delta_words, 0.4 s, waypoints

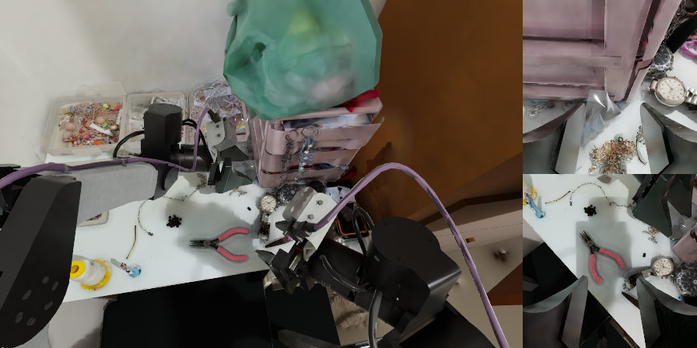R 49 412 104, -76 37 53, 57 0 82, 52. L 6 514 291, 96 22 16, 18 -5 -98, 57. Camera 564, 7 88 47, 100 -8 0

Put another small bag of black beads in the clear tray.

R right 0 tipaway 0 open 1 L right 6 down 32 away 11 tipaway 1 ccw 2 open 1
